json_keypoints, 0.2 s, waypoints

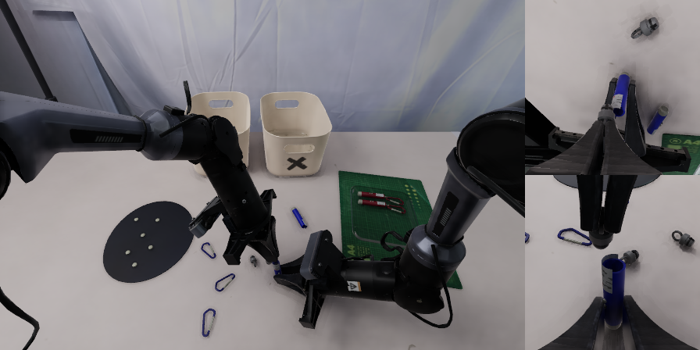R 220 -40 24, 30 81 -50, 93 -35 -1, 12. L 226 -13 93, -30 -40 -86, 92 -37 -15, 2. Camera -9 1 493, 74 -1 -68, -1 -100 0
{"right": {"points": [183.8, -137.1, 84.0, 205.0, -34.3, 23.8, 235.1, -45.7, 23.5]}, "left": {"points": [262.6, 35.7, 196.7, 236.4, -16.8, 91.4, 216.4, -8.8, 94.7]}}

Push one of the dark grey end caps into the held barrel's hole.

{"right": {"points": [183.4, -137.0, 83.9, 209.6, -37.1, 21.9, 228.3, -44.2, 21.6]}, "left": {"points": [264.1, 27.8, 196.1, 240.2, -27.0, 91.5, 221.6, -20.1, 94.1]}}
